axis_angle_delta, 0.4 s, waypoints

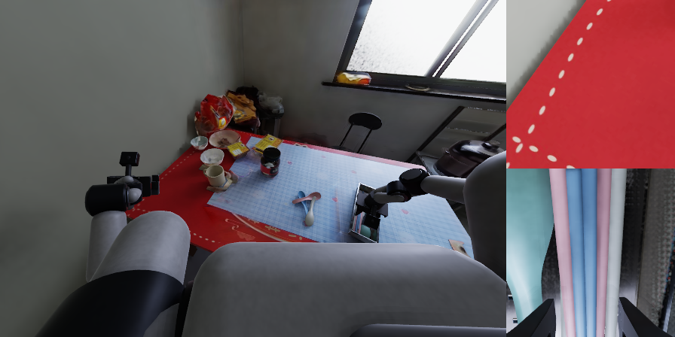R 381 -399 31, -1 -1 -100, 53 85 -1, 28. L 410 468 200, 70 33 -63, 25 -94 -22, 89. Base. Camera 61 59 627, 71 1 -71, 1 -100 0

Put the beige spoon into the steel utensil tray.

right position: 0.3 0.5 1.5; rotation: 0.79 -0.61 -0.03 0.9; gripper: 2.8
left position: 0.0 0.0 0.0; rotation: 0.95 -0.31 0.05 0.1
